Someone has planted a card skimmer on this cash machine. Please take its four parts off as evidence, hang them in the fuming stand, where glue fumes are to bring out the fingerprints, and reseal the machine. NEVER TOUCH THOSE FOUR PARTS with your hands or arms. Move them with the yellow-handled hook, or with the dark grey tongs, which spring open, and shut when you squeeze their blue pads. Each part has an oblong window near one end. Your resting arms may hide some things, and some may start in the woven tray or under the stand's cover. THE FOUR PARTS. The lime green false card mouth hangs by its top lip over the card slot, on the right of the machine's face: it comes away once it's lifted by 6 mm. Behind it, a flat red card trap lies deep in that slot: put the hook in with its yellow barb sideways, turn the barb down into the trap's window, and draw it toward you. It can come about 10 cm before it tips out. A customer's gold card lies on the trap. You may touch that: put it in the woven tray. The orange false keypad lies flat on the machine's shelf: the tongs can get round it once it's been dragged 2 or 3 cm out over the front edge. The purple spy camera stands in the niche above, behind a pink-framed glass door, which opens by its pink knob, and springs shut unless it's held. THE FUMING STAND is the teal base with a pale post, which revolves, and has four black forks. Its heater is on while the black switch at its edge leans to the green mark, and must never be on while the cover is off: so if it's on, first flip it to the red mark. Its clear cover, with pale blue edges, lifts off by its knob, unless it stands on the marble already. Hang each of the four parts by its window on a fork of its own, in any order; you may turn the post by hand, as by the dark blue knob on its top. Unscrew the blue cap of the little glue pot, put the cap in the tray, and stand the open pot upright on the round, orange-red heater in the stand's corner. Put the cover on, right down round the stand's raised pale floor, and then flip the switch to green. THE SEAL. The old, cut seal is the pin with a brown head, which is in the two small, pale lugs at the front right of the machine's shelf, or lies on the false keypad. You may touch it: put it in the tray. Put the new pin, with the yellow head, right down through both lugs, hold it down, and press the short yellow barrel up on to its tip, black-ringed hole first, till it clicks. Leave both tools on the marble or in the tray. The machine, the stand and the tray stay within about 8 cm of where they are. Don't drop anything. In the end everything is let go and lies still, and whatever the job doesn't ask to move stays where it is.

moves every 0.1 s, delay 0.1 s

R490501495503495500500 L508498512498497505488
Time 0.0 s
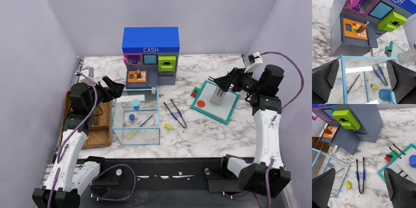C560 R572663376448528580582541539083 L457671370532526591583445486082

R481502490507489499500 L516496525496494510488
R477501488509487499500 L519494530495492512491
R470495484513482498495 L519486535497490516487
R466489483517479498495 L513487536498486518488
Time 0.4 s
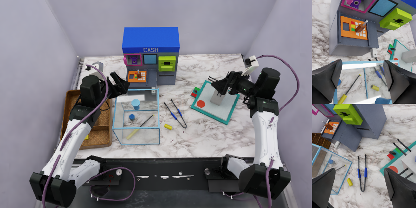C560 R569667374443528577580543543082 L464673376530535589586450491069

R469488484517481497500 L509483531500487517491
R467490483518479497500 L511490533499487518491
R467490482518479497500 L510499532497486519491
R471491484517481498500 L508500527497488517494
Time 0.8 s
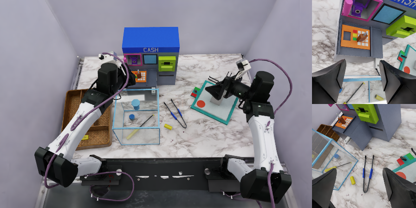C560 R561667370432522570572537559078 L470672387516542590593464500054

R471491484517481498494 L510508526497488517500
R471491484517481498494 L508514523497488517500
R471491483517481498495 L511514524498488517500
R470492482517480498500 L514519524498488518500
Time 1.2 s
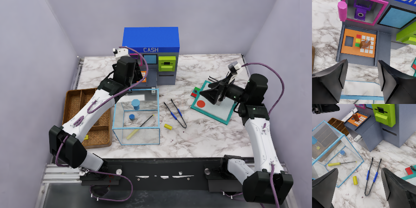C560 R553668367422516560562530572073 L476679395500548588597480511051

R471493482517481498500 L513521523498488518500
R472493482517481499500 L511521522499488517500
R479493486514485499500 L506510515500491513500
R478494485514485499495 L500499508502493508500
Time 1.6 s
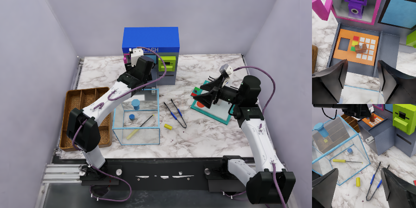C560 R545668362413511548550522584072 L482690402485551584598497519051

R477494485515484499495 L496488502503495504500
R475497483514483499500 L496482502504496501500
R481498487512487499500 L498483502504497501500
R485498490510489499500 L499485501504498500500
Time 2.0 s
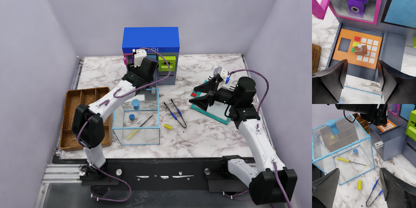C560 R538667359408508538538513591068 L481692403480551584597502522051

R487498492510490499500 L500488501503498500500
R486499491509490499500 L500493499
R487500492508490499500 L501494499
R488500492507491500500 L501498499
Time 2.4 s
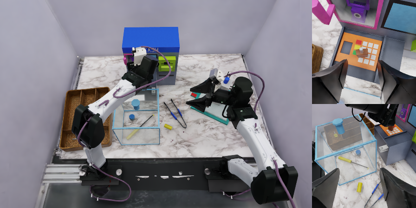C560 R535667357405506531532508595068 L481689404478549584597502524051

R488500492507491500500
R488500492507491500500
R490500492507492500500
R493499494506494500500
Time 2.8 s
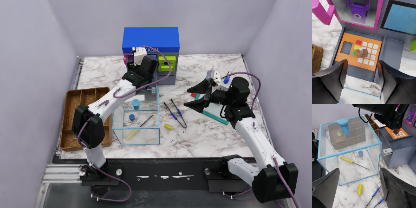C560 R532667355403505526526504597068 L481689404478549585597502524051

R496499496504496500500
R497499497503496500500
R497499496503496500500
R497499497503496500500
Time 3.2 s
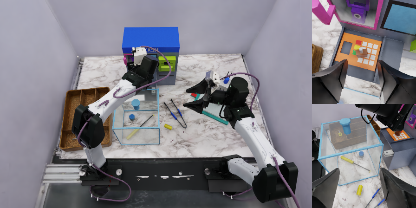C560 R531667355403505524524502597068 L481689404478549585597501525051

R497499497503497500500
R498499498
hold
hold
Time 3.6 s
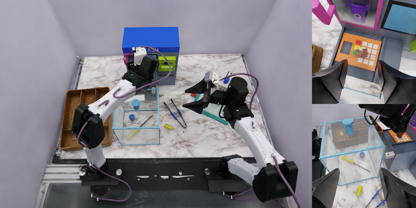C560 R530667354402504521521500598068 L481689404478549585597501525051

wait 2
L499504503
L498507506
L497511509
L497514512
L496518514
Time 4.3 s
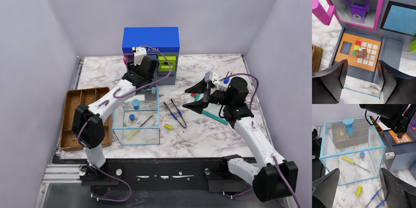C560 R530667354402504521521499598068 L481688404478548585597501525051

L496522515
L496522513
L497524513498502502500
L498525513498502502500
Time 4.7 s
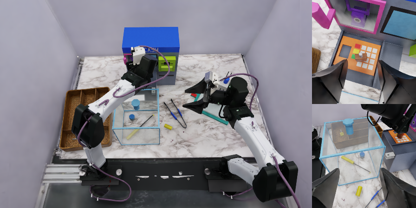C560 R530667354402504521521499598068 L481689406479547586597498525051

L498525513497502502500
L497526514497501502500
L497526514497501502500
L497525513497502502500
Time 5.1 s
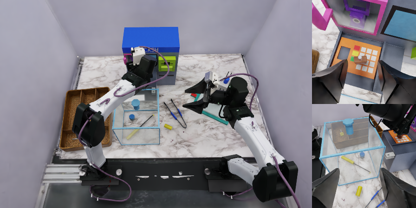C560 R530667354402504521521499598068 L480691408479547586597498525051

L498523511497502502500
L498521509497502502500
L498519508497501502500
L498519507497501503500
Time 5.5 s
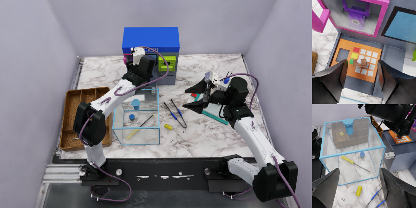C560 R530667354402504521521499598068 L480693410479547586597498525051

L498520507497501503500
L498519507497501503500
L498517505497501502494
L498512503498501502494
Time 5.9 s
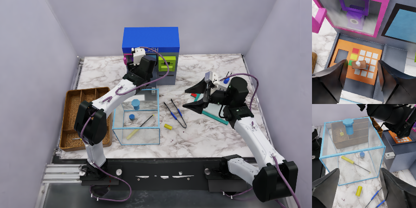C560 R530667354402504521521499598068 L480696411479547585597500524050

L500503501500501500494
L501497500
L501496500
L500497499
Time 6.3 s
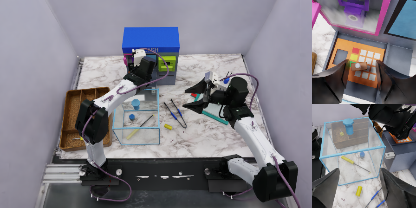C560 R530667354402504521521499598068 L480698411479548585597501523044

L500497499
L500497499
L500497499
L500497499
L500497499
L500497499
L500497499
L499497499500500500494
L499497499500500500494
L499497499500500500494
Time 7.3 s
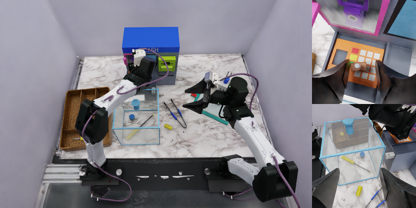C560 R530667354402504521521500598068 L480698411479548585597501523041

L500498499
L500498499
L499497499
L499498499
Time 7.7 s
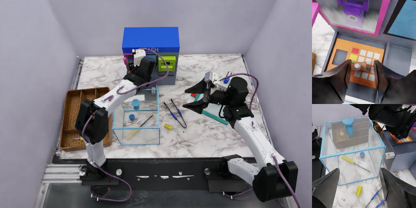C560 R530667354402504521521500598068 L480698411479548585597501523037

L499498500
L500498499500500500494
L500498500500500500494
L500498500500500500488
L500497501501500500488
L501498501501500500488
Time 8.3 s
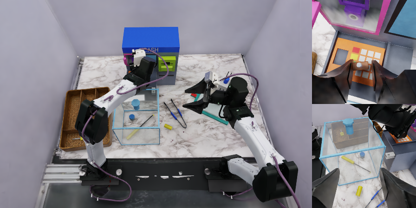C560 R530667354402504521521500598068 L479699411479549585597501523027

L501497501501500500488
L500497501501500500494
L500498501501500500494
L500498501501500500494
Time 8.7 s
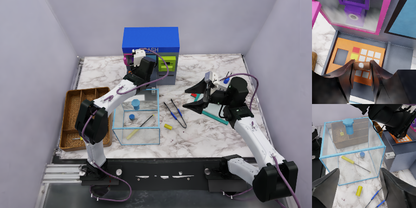C560 R530667354402504521521500598068 L479699411479549585597501523024

L500498501501500500504
L500498501
hold
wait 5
L500495500
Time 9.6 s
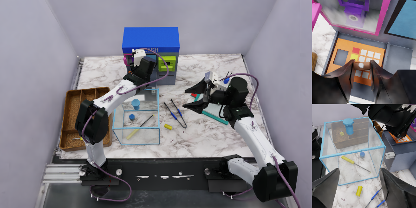C560 R530667354402504521521500598068 L479698411479548585597501523024

L500490500
L500486499
L499482498
L498481492
L497481487
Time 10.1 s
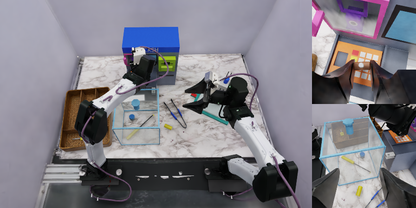C560 R530667354402504521521500598068 L480695412480547586597500523024

L497482481
L499482478
L501488482
L502495488
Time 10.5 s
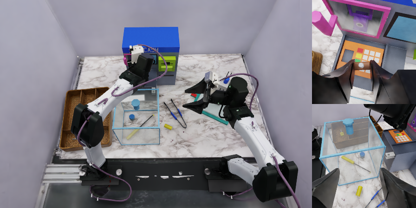C560 R530667354402504521521500598068 L478688408480547586597500523024

L501501494498498500500
L500505497497498500500
L500504497498498500500
L501504498
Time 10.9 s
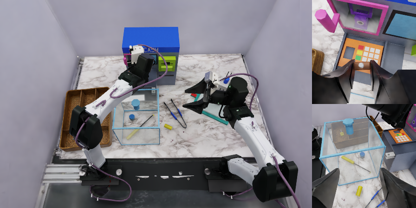C560 R530667354402504521521500598068 L479687406480547586597500522024

L501503499
L502503499
L502504500
L501505500
